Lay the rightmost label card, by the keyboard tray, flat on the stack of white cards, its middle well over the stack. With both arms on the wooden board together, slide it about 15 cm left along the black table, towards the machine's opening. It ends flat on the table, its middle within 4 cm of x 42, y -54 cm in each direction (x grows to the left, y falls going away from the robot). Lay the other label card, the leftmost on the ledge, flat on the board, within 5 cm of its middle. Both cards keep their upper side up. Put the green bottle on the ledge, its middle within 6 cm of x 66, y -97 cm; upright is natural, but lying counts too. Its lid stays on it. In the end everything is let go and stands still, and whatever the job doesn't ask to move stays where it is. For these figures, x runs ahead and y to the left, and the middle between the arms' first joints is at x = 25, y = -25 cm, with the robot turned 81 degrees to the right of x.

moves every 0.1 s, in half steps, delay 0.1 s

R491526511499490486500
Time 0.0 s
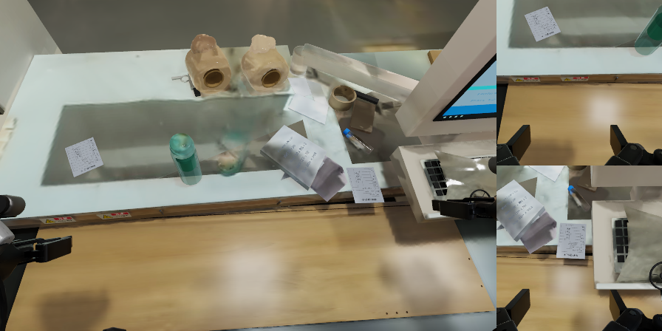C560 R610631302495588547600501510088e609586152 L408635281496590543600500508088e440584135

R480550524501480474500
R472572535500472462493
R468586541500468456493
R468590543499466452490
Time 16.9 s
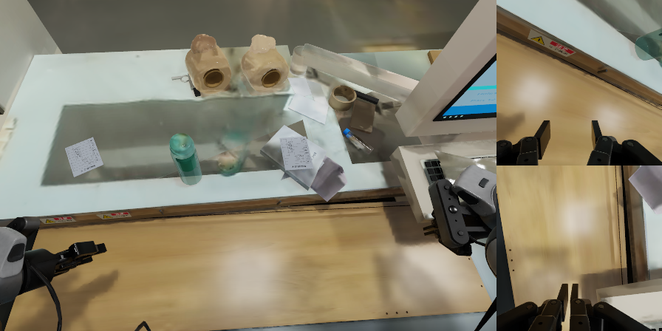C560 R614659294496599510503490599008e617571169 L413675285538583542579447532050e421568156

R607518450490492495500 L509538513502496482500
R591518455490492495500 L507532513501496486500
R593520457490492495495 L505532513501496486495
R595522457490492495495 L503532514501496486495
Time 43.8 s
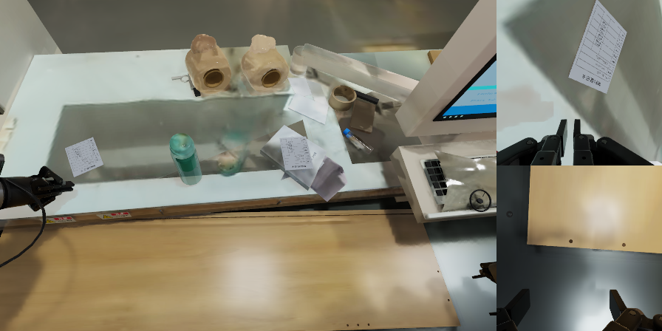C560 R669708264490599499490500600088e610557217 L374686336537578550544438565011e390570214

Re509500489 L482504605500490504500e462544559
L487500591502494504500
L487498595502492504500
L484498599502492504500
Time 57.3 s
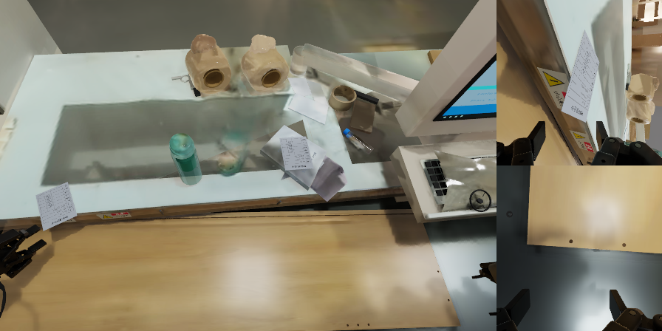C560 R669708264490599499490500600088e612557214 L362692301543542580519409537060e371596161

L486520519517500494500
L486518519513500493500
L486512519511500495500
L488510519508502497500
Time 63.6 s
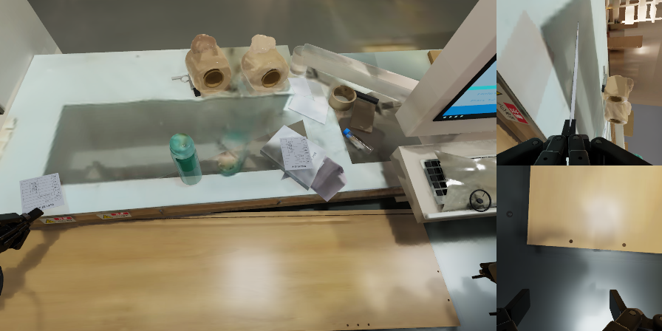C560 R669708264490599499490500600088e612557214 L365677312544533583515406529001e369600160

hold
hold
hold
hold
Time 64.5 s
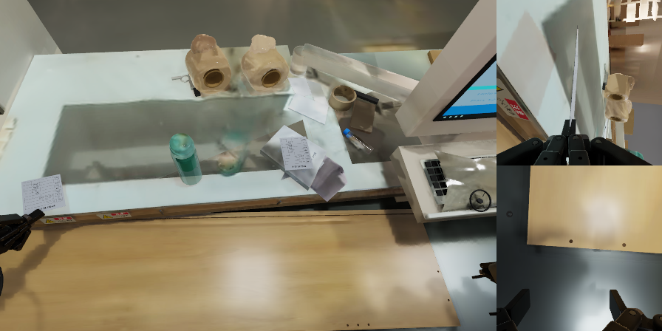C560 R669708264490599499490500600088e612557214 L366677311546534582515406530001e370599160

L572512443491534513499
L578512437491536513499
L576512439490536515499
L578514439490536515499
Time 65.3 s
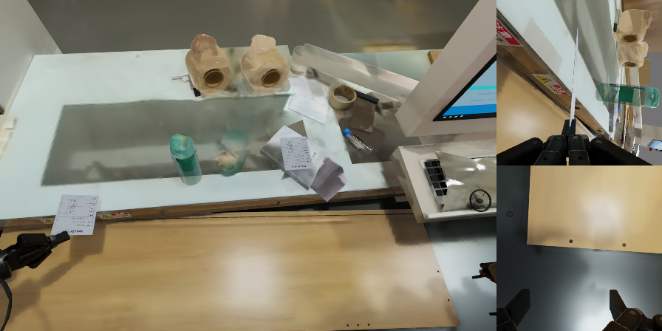C560 R669708264490599499490500600088e612557214 L390679295569542560531409528001e379587161

L577518451493536513499
L581518456495534514499
L582520458497532514499
L584520460499532512499
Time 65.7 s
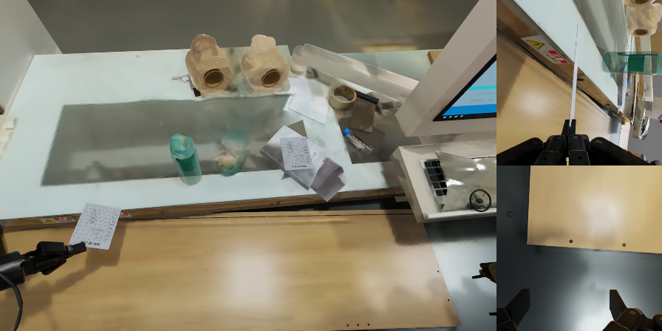C560 R669708264490599499490500600088e612557214 L402680289576546545539411526001e381583163

L588522464501530512499e506494505
L589522469501526510499
L593522473503526510499
L568518485503518508499
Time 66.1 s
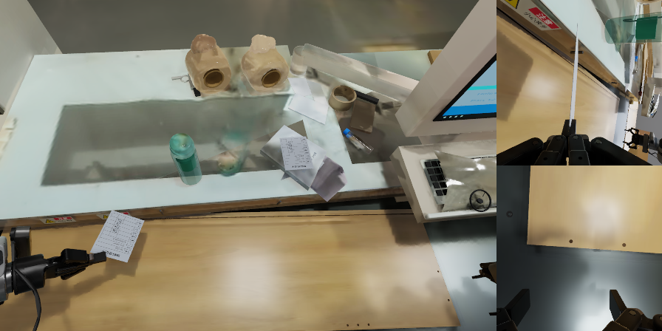C560 R669708264490599499490500600088e612557214 L416683283580549534544413522001e383581165

L569520493505518509499
L573522497505518511499
L585526498505522511499
L568522503505518511499
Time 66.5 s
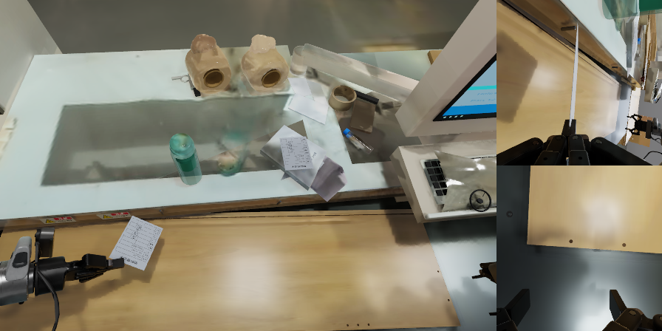C560 R669708264490599499490500600088e612557214 L427685280583550526546413518001e382581166

L570524503505518511499
L572524501505518511499
L584526500505520511499
L568522503507516509499
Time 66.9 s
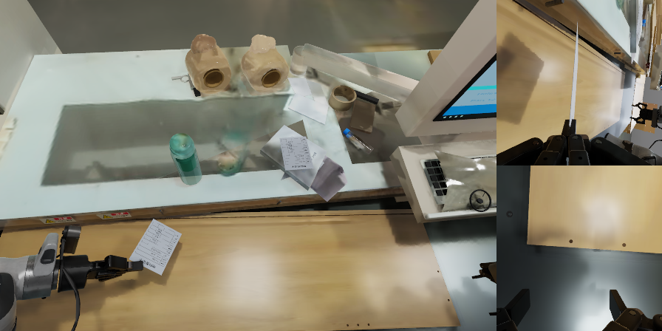C560 R669708264490599499490500600088e612557214 L438688279584551518549414514001e379581172

L572522503507518509499
L574522503505518507499
L586524502505520507499
L568520505505514507499
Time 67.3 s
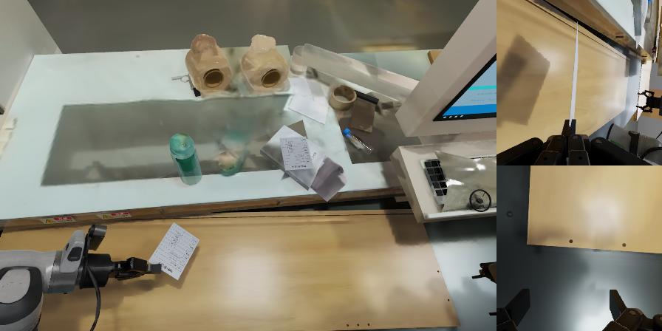C560 R669708264490599499490500600088e612557214 L450691277584554510553416509001e377581179

L572522503506514505499
L576524503504514504499
L586526502504516504499e485506593
L572520505504514502499
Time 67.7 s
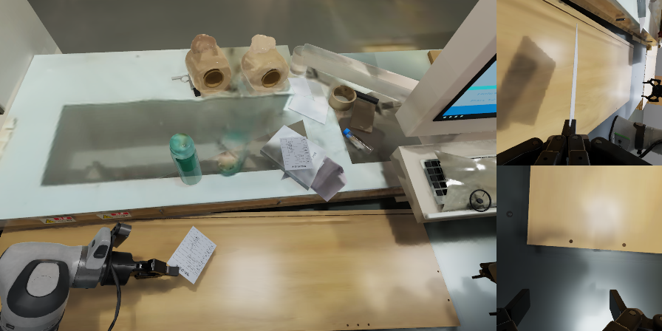C560 R669708264490599499490500600088e612557214 L459693276583555504555417505001e375581187

L572528503506516503499
L570538505506516505499
L560534508506514503499
L543538512506508501499
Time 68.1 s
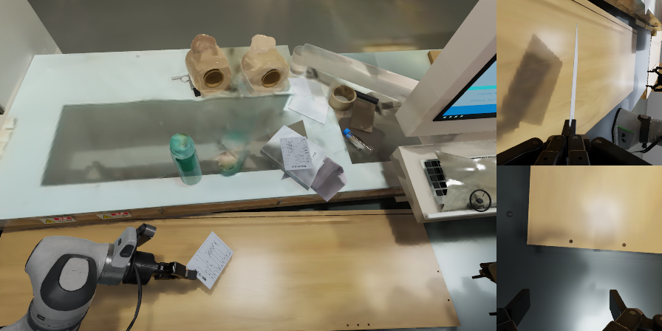C560 R669708264490599499490500600088e612557214 L471697274582557497557418501001e374581199

L526538519506504501499
L508534521506500499525
L502524522506500497525
L496526522506498497522
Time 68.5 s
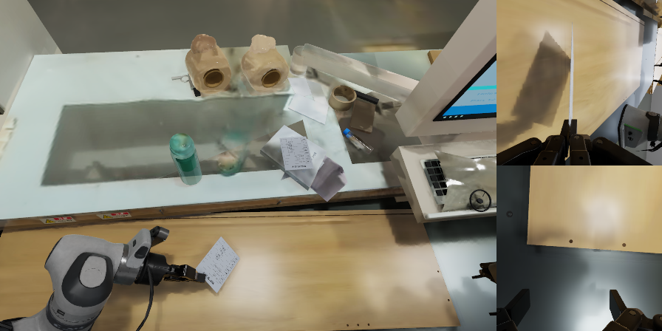C560 R669708264490599499490500600088e612557214 L476703273581558493558419499008e373583209

L492532523506498497513
L488538523506498497500
L488542523506500497500
L486540523506500497500
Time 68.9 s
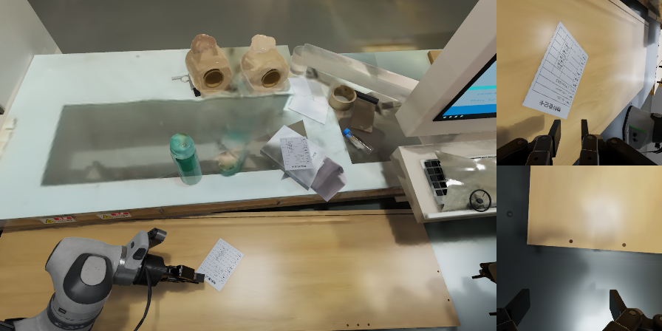C560 R669708264490599499490500600088e612557214 L473708273581558493558419499026e373584212

L484540523508502497500
L474526524508502497500
L470516523509502495500
L468504521507502495500
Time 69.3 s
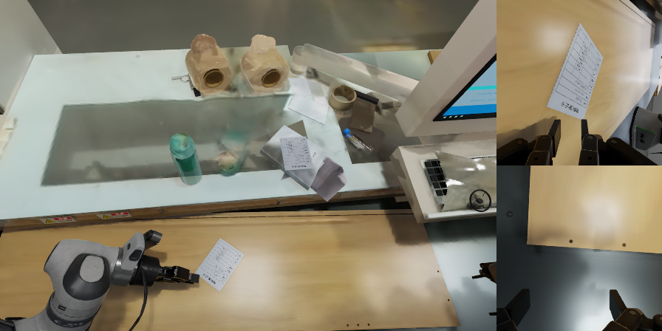C560 R669708264490599499490500600088e612557214 L468713274581559494559419499026e372586214

L478500516507502495500e491510493
L479498514505502494500
L479498510504504496500
L479498510504504496500
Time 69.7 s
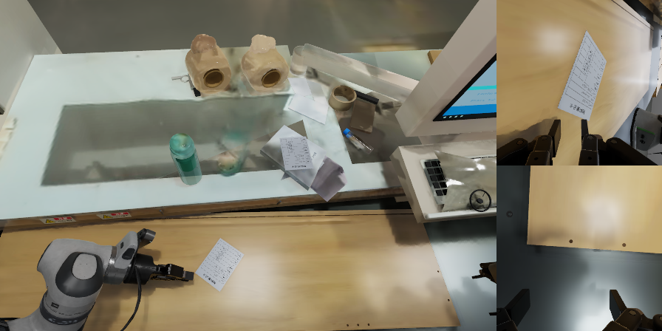C560 R669708264490599499490500600088e612557214 L464713276581558495558418499026e371586213

L477500508
L477500508
L475500506
L477500506
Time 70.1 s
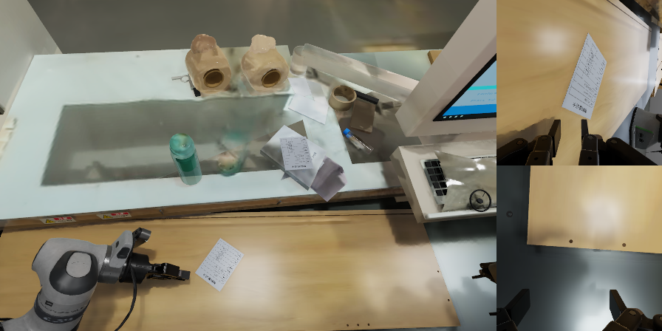C560 R669708264490599499490500600088e612557214 L461713276582557495557418499026e372585211

L482502504
L487504505
L494504503
L496504504504504500500
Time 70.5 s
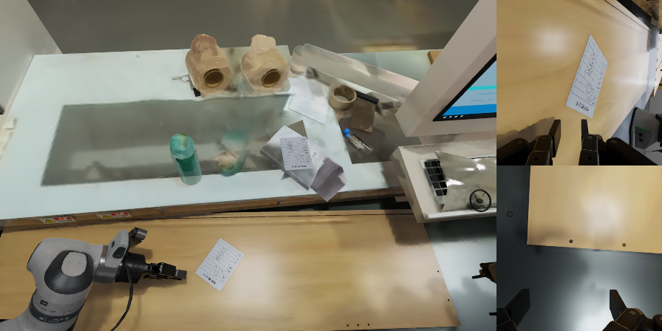C560 R669708264490599499490500600088e612557214 L459712276582557496557418499026e372585210

L496504504504504500500
L496504504504504500500
L496502504
L498502504
L502500504
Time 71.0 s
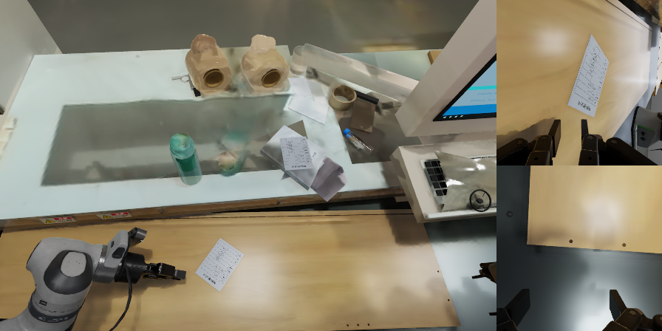C560 R669708264490599499490500600088e612557214 L459713276582557495557418498026e372585210

L504500504
L506500503
L506500503
L506500503
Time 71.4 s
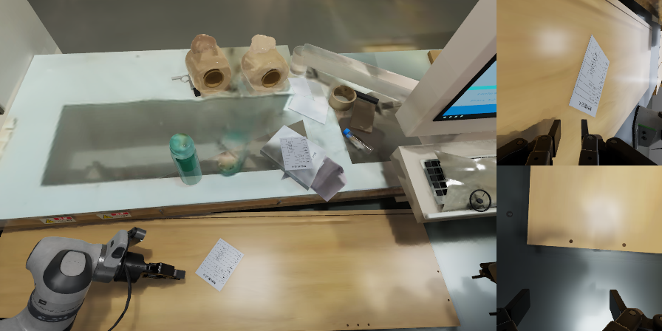C560 R669708264490599499490500600088e612557214 L458713276582558495558418497026e372585210

L504498502
L504498502
L502498502
L502498502
hold
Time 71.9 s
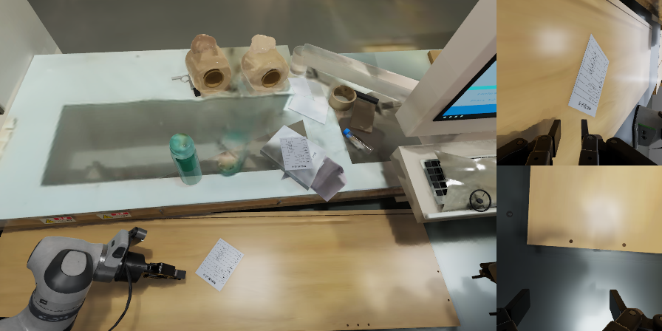C560 R669708264490599499490500600088e612557214 L459713276582558495557418496026e372585211

hold
hold
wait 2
L485468507516500502506
L473438513532502503506
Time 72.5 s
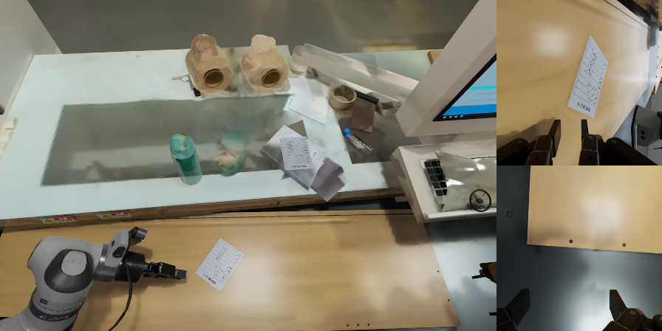C560 R669708264490599499490500600088e612557214 L459713277582557495557418496027e371585209

L464412521546504506511
L460404516551504509506
L464410517551506509511
L474416522551506509506
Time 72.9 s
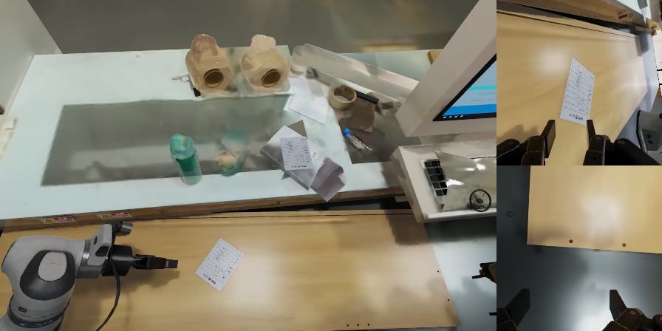C560 R669708264490599499490500600088e612557214 L453700283581559507559422478039e372582196

L484424537552508507511
L493426550554508507506
L500436562554506507511
L505442571552504505506
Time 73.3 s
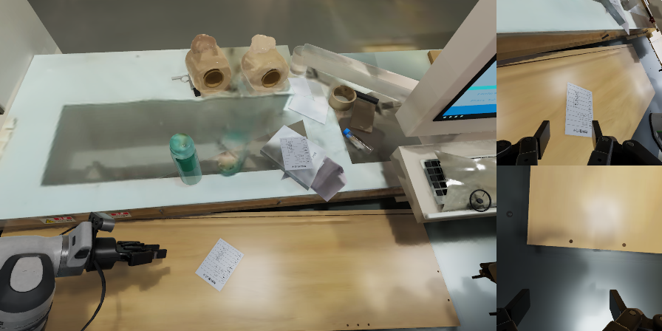C560 R669708264490599499490500600088e612557214 L448689290579559520561433457052e373583183

L509458555540504504505
L510460561540504504506
L509462571540504506506
L510468563534504505505
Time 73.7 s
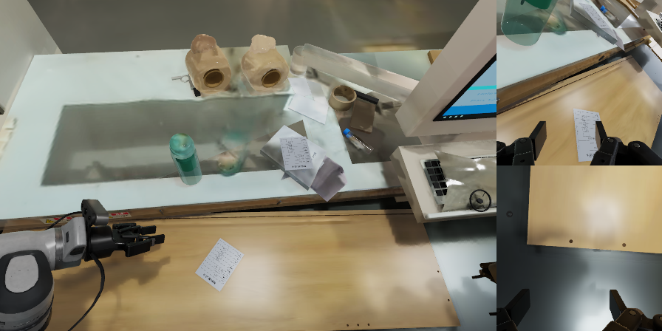C560 R669708264490599499490500600088e612557214 L447682300577555532562446443061e368589181

L509470569536506503506
L507468575540506504506
L506474567536504503505
L507470573538504504506
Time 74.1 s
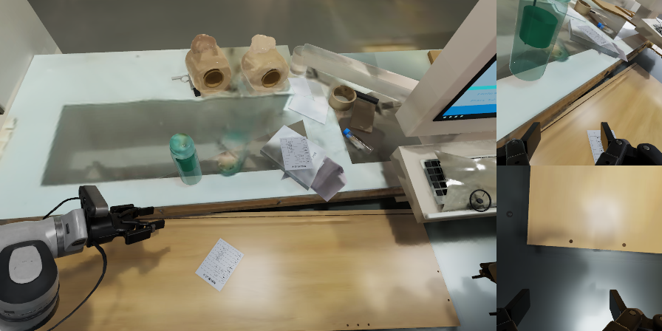C560 R669708264490599499490500600088e612557214 L446677311577551540562459433070e364594185

L507466577540504504506
L506470567536504503505
L507468571536504503506
L507468571536504503506
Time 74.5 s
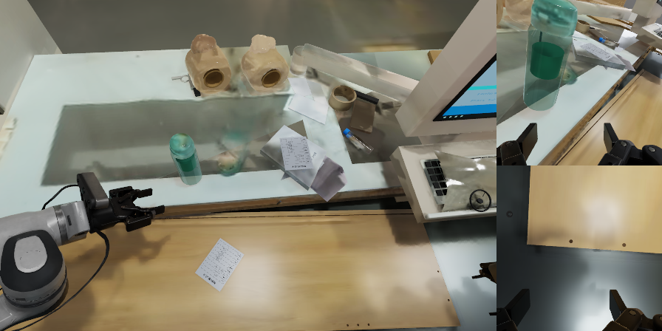C560 R669708264490599499490500600088e612557214 L446673321576545547562473426077e359601190

L505468569536504503505
L507476551526504501500
L508478545524504500506
L506480539522502502506
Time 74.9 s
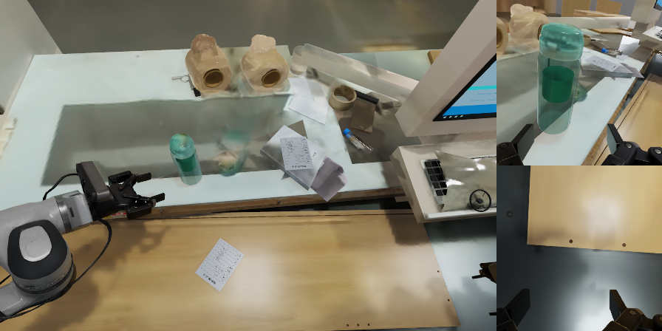C560 R669708264490599499490500600088e612557214 L446669329576539552561485422083e356608195

L504480537522502502505
L507482535520502502500
L507484531516502502500
L507486529516500502500
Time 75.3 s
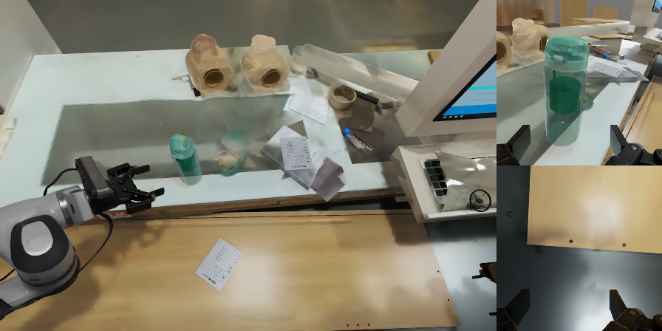C560 R669708264490599499490500600088e612557214 L445667334577535554560492420088e354612197

L507486527514500501500
L508486525514500503500
L506486525514500503500
L506488519512500503500
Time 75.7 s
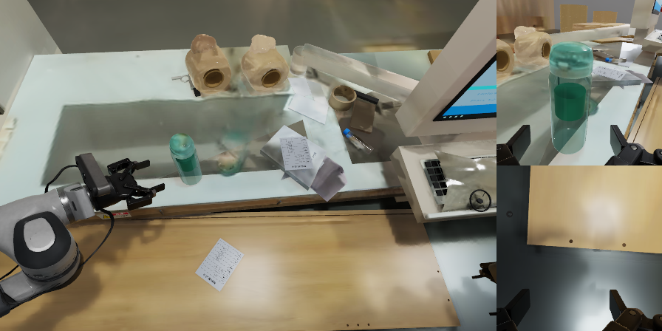C560 R669708264490599499490500600088e612557214 L445666336577532555560495420088e353615199

L507490515508500503500
L507492509506500503500
L507494509
L505494507
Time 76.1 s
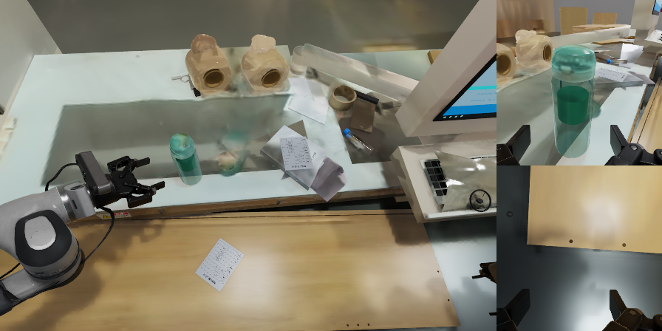C560 R669708264490599499490500600088e612557214 L445665338577531556559498420088e353616200

L505494507
L505494507
L506494505
L504496502
hold
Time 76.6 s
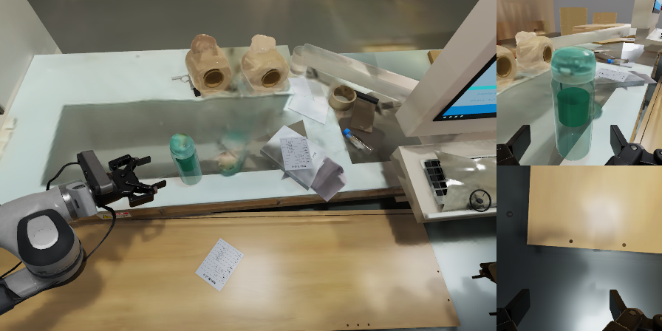C560 R669708264490599499490500600088e612557214 L446665339576531556560500420088e353616201

hold
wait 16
L519508512
L538514526
L554522539
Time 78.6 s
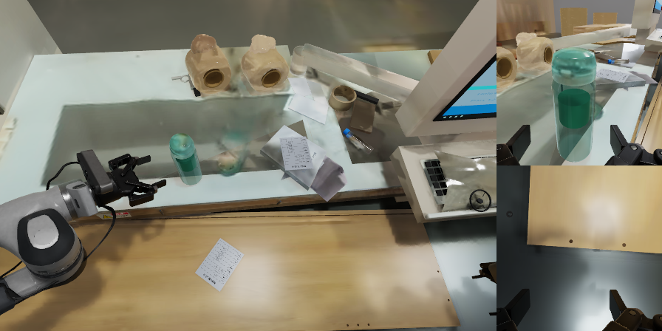C560 R669708264490599499490500600088e612557214 L446665339576531557560500420088e353616202

L565530551
L567538559
L564540563
L560540562
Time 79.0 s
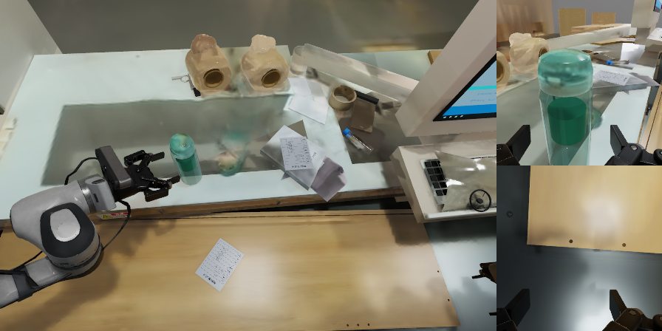C560 R669708264490599499490500600088e612557214 L456667344577531556559501419088e354618212

L556538562
L539532550
L524524539
L507518527
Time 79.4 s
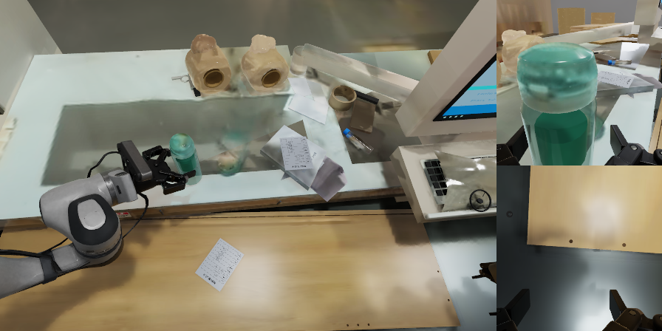C560 R669708264490599499490500600088e612557214 L465670350577531556558500419088e357620224

L496514518
L493512513498496500495
L493512511498498500495
L495510510498498500488
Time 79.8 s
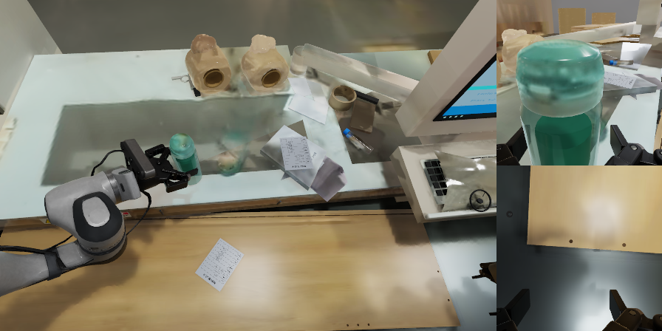C560 R669708264490599499490500600088e612557214 L465671352577530556559500419086e357621226

L497506508500498500492
L502502504500500500483
L502500500500500500490
L500498500500500500460
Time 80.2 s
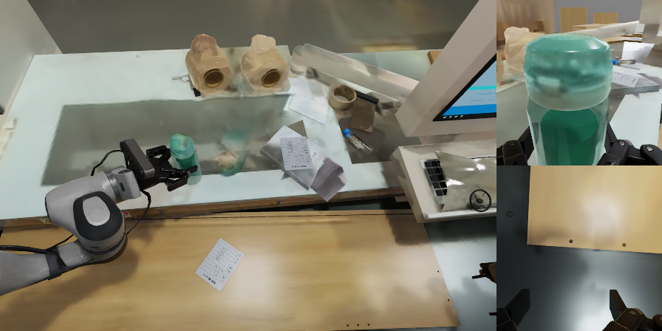C560 R669708264490599499490500600088e612557214 L464672352577531557560500420071e357622226

L498498498500500500460
L498498498500500500460
L496498498500500500460
L496488498
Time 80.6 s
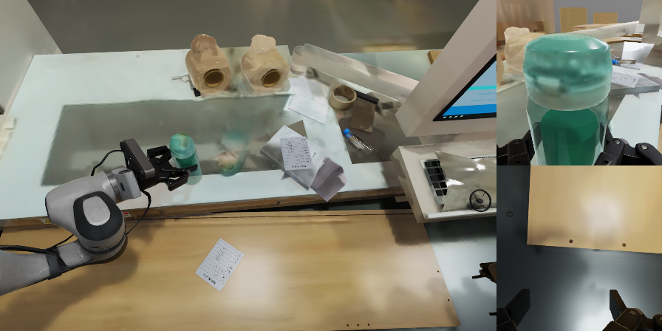C560 R669708264490599499490500600088e612557214 L464672352577531557560500420068e357622226

L496478498
L496468498
L496460498
L489440505
L485426511
L485436507
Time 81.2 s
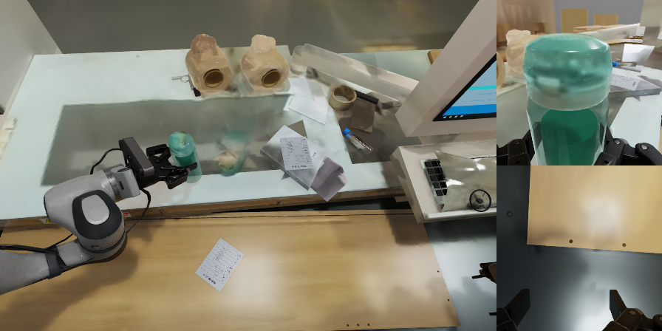C560 R669708264490599499490500600088e612557214 L464670353576529557560500420068e358621226

L490452501
L495470493496504504490
L499478490496504504490
L499480490
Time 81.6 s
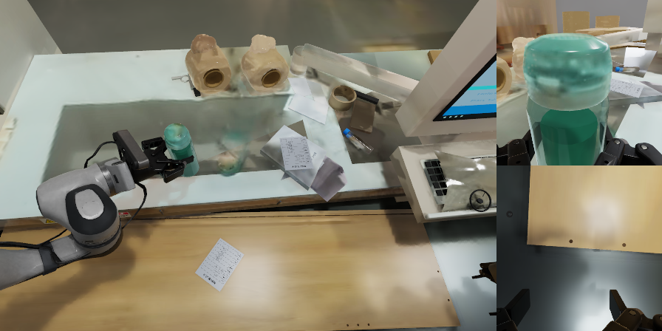C560 R669708264490599499490500600088e612557214 L462665355576529558561500421068e358619225

L499480490
L499482490
L499488492
L499496494
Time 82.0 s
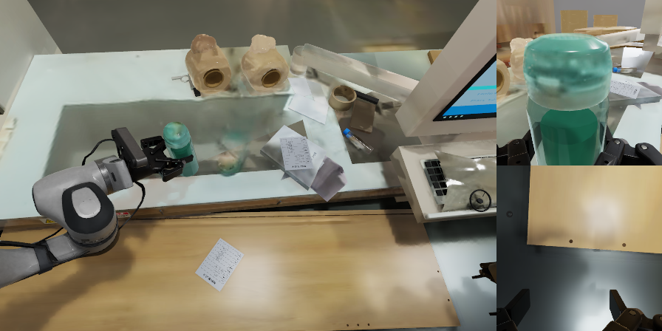C560 R669708264490599499490500600088e612557214 L462663355577530557560500420068e358617224

L501502494
L502504496
L502502496
hold
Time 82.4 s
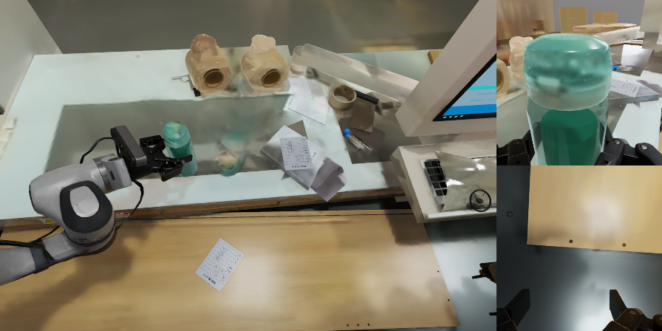C560 R669708264490599499490500600088e612557214 L462662354576532556559500420068e359614224

hold
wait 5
L483500527
L465500551502496498490
L449500571
